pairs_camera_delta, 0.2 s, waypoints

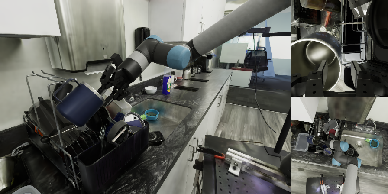R -134 2 453, -59 73 -35, 33 61 72, 34. Camera 432, -1 -94 -35

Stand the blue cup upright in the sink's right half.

position x=-8 y=+15 z=-6 rotation rx=-0.2 ry=+0.1 rz=-0.5 grip=-10
